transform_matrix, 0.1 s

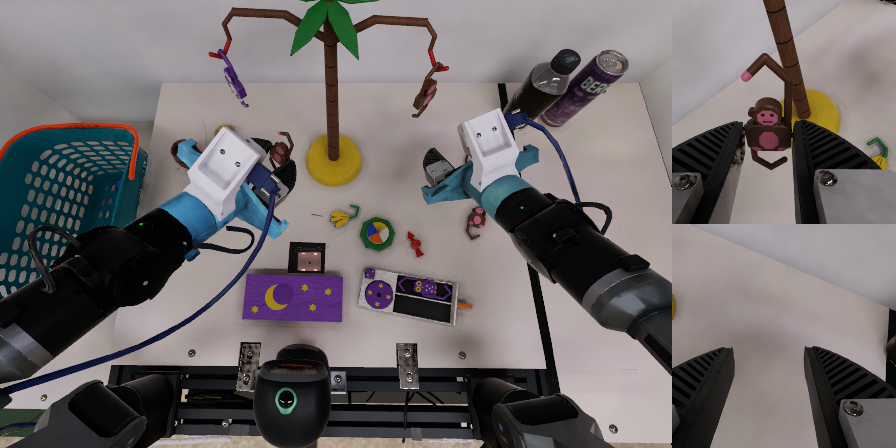R 405 -217 122, 78 15 -61, 34 -92 20, 48. L 356 68 179, 73 -45 -51, -62 -75 -23, 30. Camera 140 -27 583, 28 1 -96, 1 -100 -1
right matrix: 0.529 0.336 0.779 0.405 0.361 -0.920 0.152 -0.217 0.768 0.201 -0.608 0.122; gripper: 0.048
left matrix: 0.280 -0.622 0.731 0.356 -0.491 -0.747 -0.448 0.068 0.825 -0.234 -0.515 0.179; gripper: 0.030

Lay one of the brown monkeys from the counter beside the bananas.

right matrix: 0.784 0.312 0.537 0.420 0.377 -0.926 -0.012 -0.251 0.493 0.212 -0.844 0.085; gripper: 0.052
left matrix: 0.231 -0.685 0.691 0.360 -0.383 -0.717 -0.582 -0.016 0.894 -0.130 -0.428 0.182; gripper: 0.026
